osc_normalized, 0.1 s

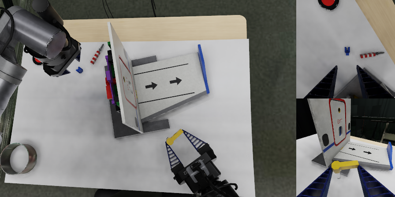R 202 -180 101, 79 59 -16, 60 -80 0, 56. L 425 147 90, 10 14 -98, 81 -59 0, 45. Camera 155 -203 856, 21 13 -97, 3 -99 -13

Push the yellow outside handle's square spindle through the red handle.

[-0.001, -0.001, -0.012, 0.000, 0.000, 0.000, 0.72, 0.000, 0.000, 0.000, 0.000, 0.000, 0.000, 0.13]
